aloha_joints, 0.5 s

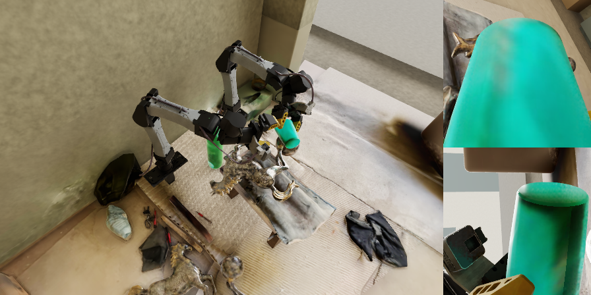R joints 22 85 79 -12 -35 75, 373 41 497, 49 83 -24, -6 -24 -97, 92. L joints 8 82 75 -30 56 -15, 381 134 455, 56 -76 -33, -41 -60 68, 71. Camera 656 -494 1197, -42 42 -80, 71 71 0
[0.137, 1.423, 1.306, -0.515, 0.985, -0.269, 0.76, 0.391, 1.477, 1.374, -0.206, -0.616, 1.317, 0.98]

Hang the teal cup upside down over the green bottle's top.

[0.124, 1.415, 1.350, -0.524, 1.039, -0.282, 0.32, 0.391, 1.477, 1.374, -0.206, -0.616, 1.317, 0.99]
